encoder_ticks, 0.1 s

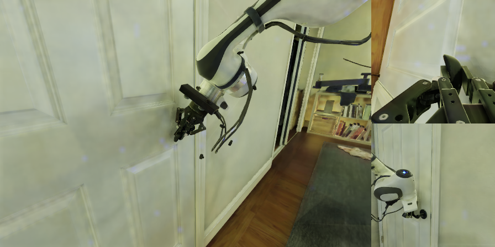R joints 7 44 0 -89 49 155 43, 798 131 122, 43 39 -81, 85 11 51, 21. Camera 415 517 343, 64 -70 -31, -75 -67 -3
2129,2546,2051,1038,2607,3813,2538,21

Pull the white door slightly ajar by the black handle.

2275,2568,1900,1039,2447,3835,2699,0
